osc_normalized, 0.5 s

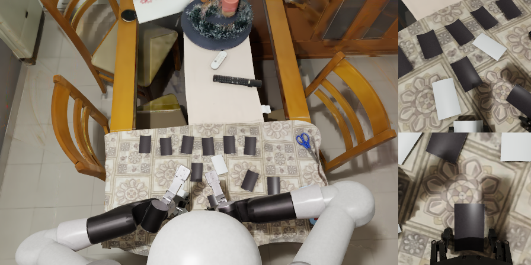R 271 -69 22, 29 10 -95, 34 -94 0, 63. L 306 74 65, 43 -25 -87, -50 -87 0, 48. Camera 75 1 1243, 38 0 -92, 0 -100 0

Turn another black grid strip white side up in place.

[0.005, 0.000, -0.002, -0.001, -0.004, 0.000, -0.23, 0.000, 0.000, 0.000, 0.000, 0.000, 0.000, -0.23]
